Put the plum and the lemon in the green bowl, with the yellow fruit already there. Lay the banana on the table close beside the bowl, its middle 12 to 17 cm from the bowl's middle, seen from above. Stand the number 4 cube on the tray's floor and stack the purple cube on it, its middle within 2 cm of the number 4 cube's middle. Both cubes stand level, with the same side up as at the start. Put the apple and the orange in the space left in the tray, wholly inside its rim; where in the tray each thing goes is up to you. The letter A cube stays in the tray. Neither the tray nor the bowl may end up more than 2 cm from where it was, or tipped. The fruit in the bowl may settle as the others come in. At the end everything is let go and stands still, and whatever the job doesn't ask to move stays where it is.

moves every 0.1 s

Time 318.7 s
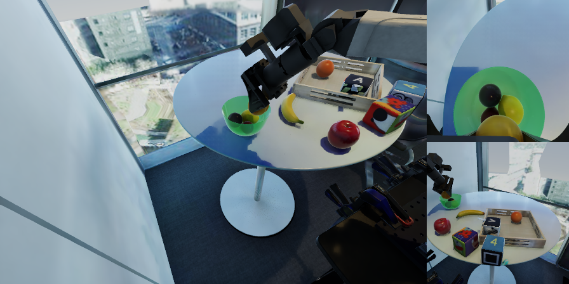C545 R525586368449574544566501575055

R489529512502497501500
R491522510502497501500
R494515508502497501500
R495511507502497501500
R496511506501497501500
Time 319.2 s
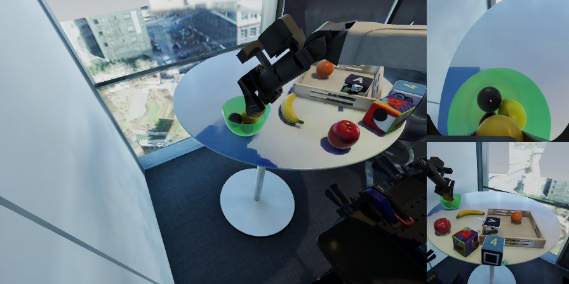C545 R523590370449573544565500576055

R497512506501497500514
R497512505501497500513
R498512505500498500508
R500511503
R502508503
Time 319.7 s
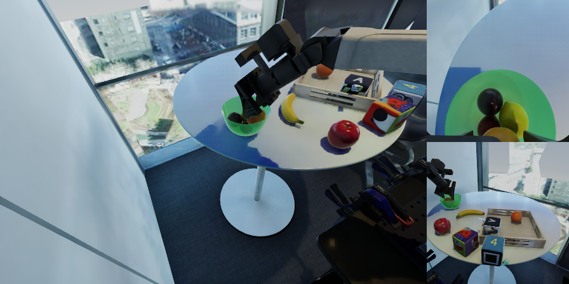C545 R522592371447573544563500577068

R503504502
R501500501
hold
R500498499
R500498499
R500498499
hold
hold
R500498499
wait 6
R503486496501501501500
R507473494502501502500
R513449489502510505500
